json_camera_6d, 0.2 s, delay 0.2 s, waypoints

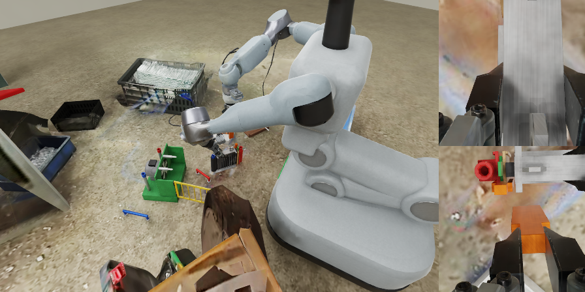R 65 -101 1256, 6 77 63, -91 30 -28, 14. L 26 52 1331, 53 43 73, 37 66 -65, 29. Camera 1090, 0 -70 -71
{"right": {"position": [0.065, -0.101, 1.256], "rotation": [0.402, 0.561, -0.724, -0.914, 0.296, -0.279], "gripper": 0.014}, "left": {"position": [0.026, 0.052, 1.331], "rotation": [0.759, -0.622, -0.190, 0.375, 0.657, -0.654], "gripper": 0.029}}

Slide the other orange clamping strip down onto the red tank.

{"right": {"position": [0.083, -0.089, 1.244], "rotation": [0.411, 0.556, -0.723, -0.910, 0.300, -0.286], "gripper": 0.000}, "left": {"position": [0.027, 0.053, 1.330], "rotation": [0.757, -0.625, -0.192, 0.377, 0.656, -0.653], "gripper": 0.000}}
